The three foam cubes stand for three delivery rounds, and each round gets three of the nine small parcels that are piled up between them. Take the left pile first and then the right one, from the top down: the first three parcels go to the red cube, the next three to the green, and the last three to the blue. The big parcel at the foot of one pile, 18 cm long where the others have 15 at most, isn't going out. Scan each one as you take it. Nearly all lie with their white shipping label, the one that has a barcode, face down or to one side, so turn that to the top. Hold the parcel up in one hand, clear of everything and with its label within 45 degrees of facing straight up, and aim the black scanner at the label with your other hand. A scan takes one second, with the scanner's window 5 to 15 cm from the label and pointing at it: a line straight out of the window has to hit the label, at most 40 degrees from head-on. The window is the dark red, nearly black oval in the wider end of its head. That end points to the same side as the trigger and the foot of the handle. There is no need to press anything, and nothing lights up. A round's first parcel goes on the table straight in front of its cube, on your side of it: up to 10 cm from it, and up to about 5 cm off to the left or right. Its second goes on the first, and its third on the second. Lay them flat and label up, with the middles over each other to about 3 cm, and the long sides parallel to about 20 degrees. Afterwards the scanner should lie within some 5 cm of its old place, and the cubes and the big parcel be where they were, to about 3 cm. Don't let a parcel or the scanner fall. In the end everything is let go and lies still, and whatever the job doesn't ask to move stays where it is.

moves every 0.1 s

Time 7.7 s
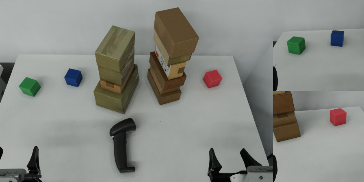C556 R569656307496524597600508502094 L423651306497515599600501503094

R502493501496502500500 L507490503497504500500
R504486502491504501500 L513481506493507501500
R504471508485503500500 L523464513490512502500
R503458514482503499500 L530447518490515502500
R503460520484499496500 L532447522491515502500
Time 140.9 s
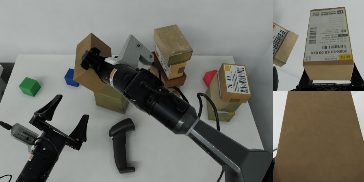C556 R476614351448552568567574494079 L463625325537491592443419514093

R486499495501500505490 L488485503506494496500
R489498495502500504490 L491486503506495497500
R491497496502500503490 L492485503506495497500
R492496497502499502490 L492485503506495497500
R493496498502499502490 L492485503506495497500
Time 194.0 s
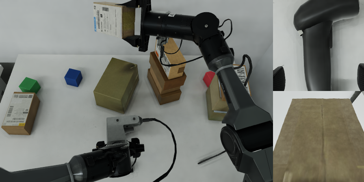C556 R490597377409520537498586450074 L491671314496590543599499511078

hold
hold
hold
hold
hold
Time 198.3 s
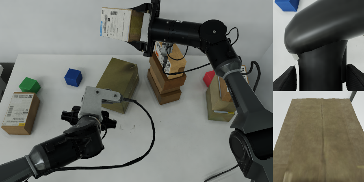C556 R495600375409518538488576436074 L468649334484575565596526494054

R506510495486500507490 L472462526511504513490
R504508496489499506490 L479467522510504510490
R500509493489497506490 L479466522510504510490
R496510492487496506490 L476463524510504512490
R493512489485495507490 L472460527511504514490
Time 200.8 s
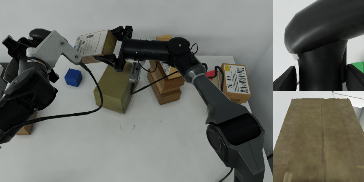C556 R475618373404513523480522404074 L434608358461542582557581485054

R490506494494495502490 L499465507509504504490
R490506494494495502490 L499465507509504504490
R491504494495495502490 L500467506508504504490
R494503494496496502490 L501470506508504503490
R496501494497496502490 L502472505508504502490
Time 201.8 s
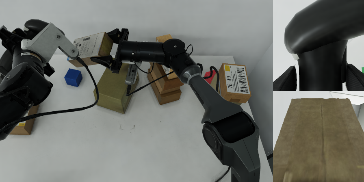C556 R472620373403512521481517403074 L433601359461538584554583487054

R498500495499497501490 L502487503504502501490
R499499497 L501493501
R500498499 L500497500
hold
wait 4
R504499506504502497490 L508511496498500495490
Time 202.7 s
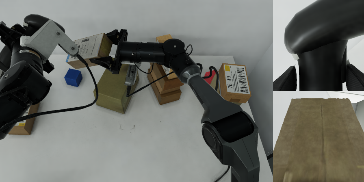C556 R472620371402512518484515403073 L433598360463535586553584489054

R508498511509504495490 L516522493496501490490
R511497516512506493490 L522533489494500486490
R513497521515508492490 L527542486492500484490
R515495524515509492490 L526543484491499484490
R516493524515510492490 L524544481490498485490
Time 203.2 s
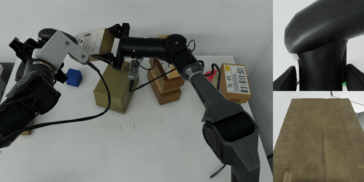C556 R474617375404515523482531407073 L441609357470545584566573485054

R517492525515510492490 L523544479489497485490
R517493525516511492490 L523544478488496486490
R514494520512509494490 L515534483490496490490
R515493520513509494490 L515534481490496491490
R517488520514509493490 L516538479489495490490
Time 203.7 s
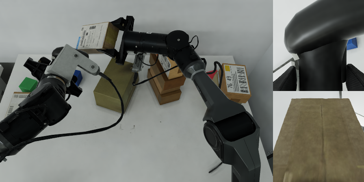C556 R477616380407517532479545413073 L449620350476557579578560481054

R520485522516510492490 L519545475488495489490
R518487519513509493490 L514537480490495492490
R519488517514510493490 L514537479489494492490
R521487515515510492490 L515539477488493492490
R523484515517511491490 L518545473487493491490
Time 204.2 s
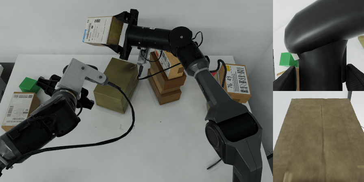C556 R480613384410519539478559422074 L456630343481566573587546480054

R521486514513510493490 L512539479488494494490
R522487511513510492490 L513541479488493495490
R524488508514510490490 L516543477487492494490
R526487507516510489490 L519549473486491492490
R523488508514509491490 L512541478488492495490
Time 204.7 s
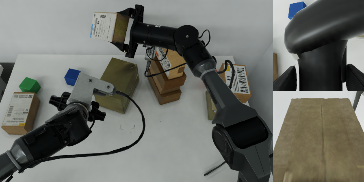C556 R485609384413521546481570432074 L463642337485575564593533484054

R524490503514509490490 L513540478488491495490
R526494498514509488490 L516542477488490495490
R529495494515509486490 L520548474487489493490
R531497488515508485490 L522550473487488493490
R532501483515508484490 L522550473487488493490
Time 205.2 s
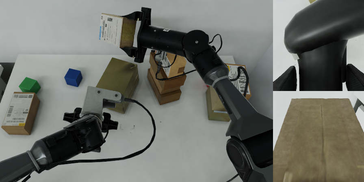C556 R490608378417524550488580441074 L470653332487582557597521491054

R533505480515507484490 L522548472487487493490
R533507480515506483490 L524546474488488493490
R532509481514505483490 L526544476489488493490
R531509483513505483490 L527542478490489493490
R532511481514504482490 L525540479491490494490
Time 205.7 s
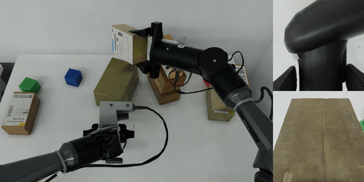C556 R500608362421530553503589455074 L484668326493588547600506504054

R533513480515503480490 L523539480492490494490
R529513487513503483490 L515531483493492496490
R529513487514502481490 L505531486494494499490
R531514485514501480490 L497533488495495502490
R533516481515500477490 L492534488496496504490
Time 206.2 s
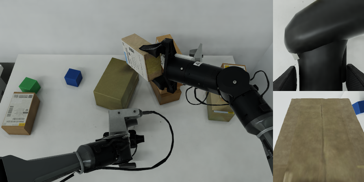C556 R509609349424535556522593471074 L492678324498589545599498510054

R534518479516499476490 L489533488496497505490
R530519482514499478490 L488527488496497505490
R527519486513499480490 L488523489496497505490
R520517499508502485490 L487519488496497505490
R515516509505504490490 L486516488495497506490
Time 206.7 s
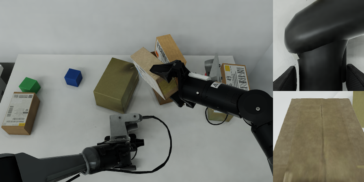C556 R516609337427539556540591489074 L492684324498589546600497510054

R512515516502505493490 L486514488495497506527
R511515518501505494490 L486513488495496506527
R511515519501505494490 L485511487495496506521
R510514519501505494490 L485510486495496506500
R509513518501505495490 L486500481495496506500
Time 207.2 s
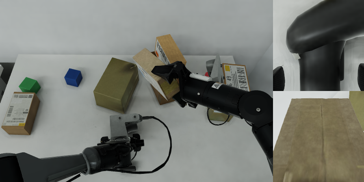C556 R517611337429541557543590490074 L492685324498589545600497509079

R506510514501504497490 L487490476495497506500
R504506509500503498490 L487478471495497505500
R502503505 L487471468494496505500
L486474469494496506500
L490479470493497501500
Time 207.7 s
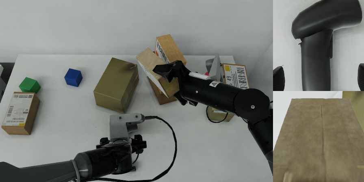C556 R519614340432543559546588489074 L493673318500589546600496509079

R500497500 L494482470492498495500
R500497500 L496489476492497492514
R500497500 L498497481492497492514
R500498500 L498505485492497493507
L498508487492497492500
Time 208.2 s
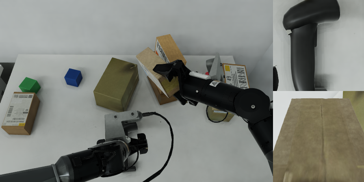C556 R519614341432543559545588488074 L496664315512589545598482509093

L499507489493497491500
L500506490493497491500
L501506491494497490500
L502506491493497490500
L503506491493497489500
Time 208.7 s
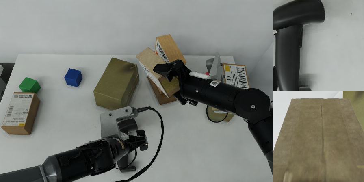C556 R519613341432543559545588488074 L499661315528585545593464510093

L504505492493496489500
L505504493494496489500
L505504493494496488500
L506503494494496488500
L506503495493496487500
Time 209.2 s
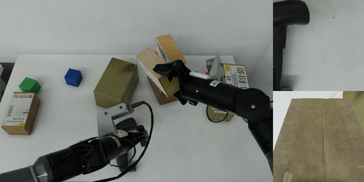C556 R519613341432543559545588488074 L501658316539580546586451512093

L506502496493496487500
L506501496493496486500
L509496499494494482500
L511492502495493478500
L511488506495492475500
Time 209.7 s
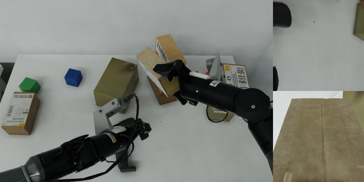C556 R519613341432543559545588488074 L505653319554569548572432516093

L510485509494491473500
L508484512494490473500
L506482514495489473500
L503481517497489473500
L501479519497488472500
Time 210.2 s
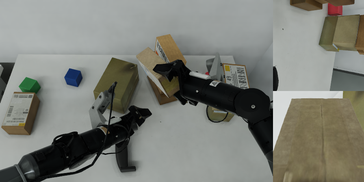C556 R519613341432543559545588488074 L507645326567550555546414522093

L499477520497488471500
L497476521498487471500
L495475521498487471500
L493474522499487471500
L492475523500488471500
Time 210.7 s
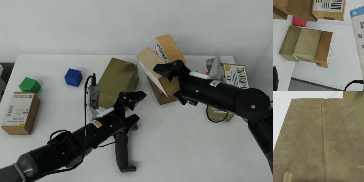C556 R519613341432543559545588488074 L507635333572525564512404523093

L492476523501488471500
L494477520501489472500
L495479517501489474500
L495484514500491478500
L496487512500491480500
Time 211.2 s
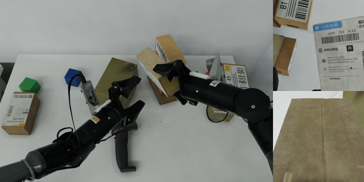C556 R519613341432543559545588488074 L507626339570501571482403519093

L498489509500492481500
L498490508500492482500
L496489509501492484500
L494488509501492484500
L493487509502492484500
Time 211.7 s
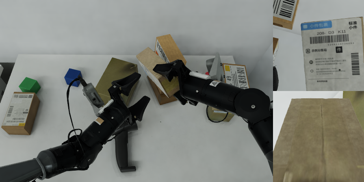C556 R519613341432543559545588488074 L508623340566488574467407515093

L493487508502492484500
L492490508502492487500
L492493506501493490500
L492495506500494493500
L492496505499495494500
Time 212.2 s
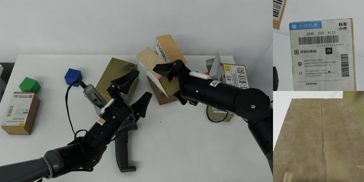C556 R519613341432543559545588488074 L508620341562481576458410511093

L492497505499495495500
L492498505499495495500
L493499504499496496500
L495500503499497498500
L498500501
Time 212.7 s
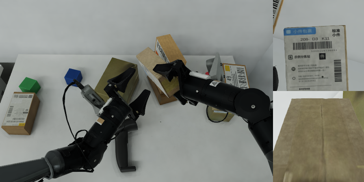C556 R519613341432543559545588488074 L507619342558479579454412510093

hold
hold
hold
L507500510501501500500
L512499518501502499500
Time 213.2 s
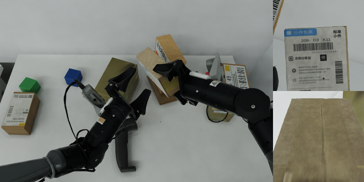C556 R519613341432543559545588488074 L508619343558479579454412510093

L511499517
L509496516
L509494514
L509493514
L507495512500501500500
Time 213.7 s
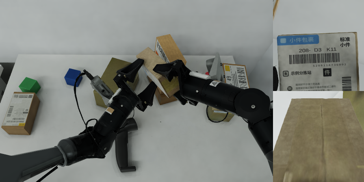C556 R519613341432543559545588488074 L513618349559477578453412510093

L504497509
L503498508
L504497507
L504497508
L504497508
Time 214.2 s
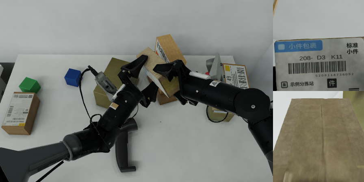C556 R519613341432543559545588488074 L515618352559477577453412510093

L504497508
L502497505
L500497503
L498496502
L498496502
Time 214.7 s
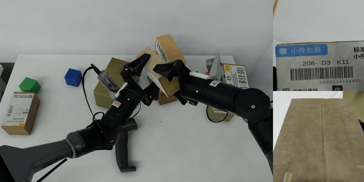C556 R519613341432543559545588488074 L516618354559477577453412510093

L498496502
L498496501
L498496500
L498496499
L499496499
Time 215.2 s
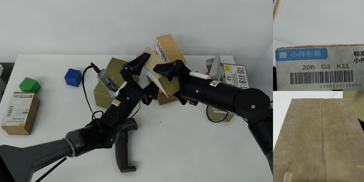C556 R519613341432543559545588488074 L516618354559478577454412511093

L499496499
L499497499
L499498499
hold
hold
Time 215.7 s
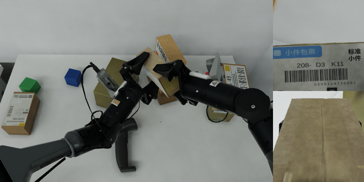C556 R519613341432543559545588488074 L516617354559477577453412510093

hold
hold
L500501500500500500460
L500501500500500500460
L500501500500500500460
L500500500500500500460
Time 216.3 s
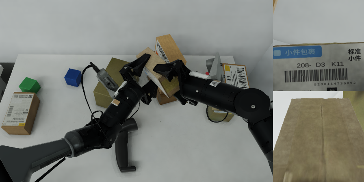C556 R519613341432543559545588488074 L516617354559477577453412510080

L500501500500500500460
R500500500500500500521
R500500500500500501521
R500500500500500500517
hold
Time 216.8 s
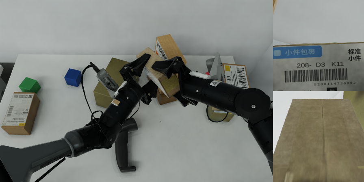C556 R519613341432542560545588489093 L516617354559477577453412510080

hold
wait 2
R507497493
R514493486499500501500
R521488478
R525485472
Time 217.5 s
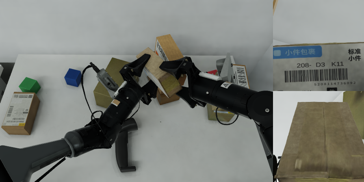C556 R524609337432542561545589489093 L516617354559478577453412510080

R521488474498498502500
R522489474499498501500
R524489473500497499500
R516493480500497499500
R514501489504496494500
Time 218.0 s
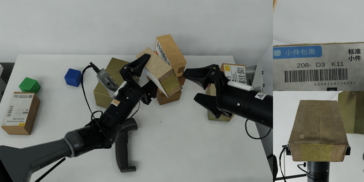C556 R535604328433542561547588491093 L516617354559477577453412510080

R516509498508496490500
R521515504511497486500 L497503505500498504490
R522519506511497484500 L494506511500497509490
R523522507511497483500 L490513518499495515490
R524524507511497483500 L487518522498494520490
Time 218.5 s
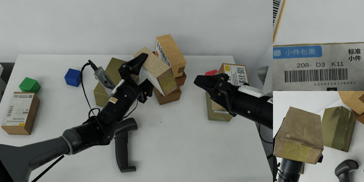C556 R545609329442546568566575506093 L513621358558484580462408510080

R526527507510497482500 L485518524498494522490
R527528507509498482500 L483517524498494523490
R528529507509499481500 L481516523498495524490
R529531506508499481500 L480516521498496524490
R529532504507499481500 L477516519497497524490
